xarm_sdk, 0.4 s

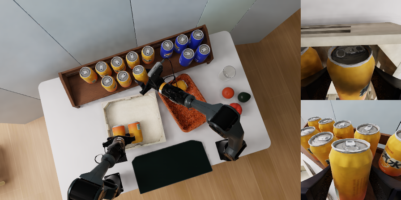R 468 11 143, 69 58 -43, 60 -80 -10, 66. L 200 209 34, 27 -1 -96, 8 100 1, 65. Camera 187 45 1152, 14 -4 -99, -28 -96 0
right.set_servo_cartesian([468.2, 11.0, 142.8, -166.4, -63.5, 24.7])
right.set_gripper_position(560)
left.set_servo_cartesian([200.2, 208.6, 33.8, 179.2, 15.7, 175.1])
left.set_gripper_position(557)

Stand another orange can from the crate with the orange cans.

right.set_servo_cartesian([485.1, 16.2, 147.8, -180.1, -85.5, 42.3])
right.set_gripper_position(213)
left.set_servo_cartesian([202.1, 208.3, 85.0, 181.8, 16.0, 183.9])
left.set_gripper_position(208)
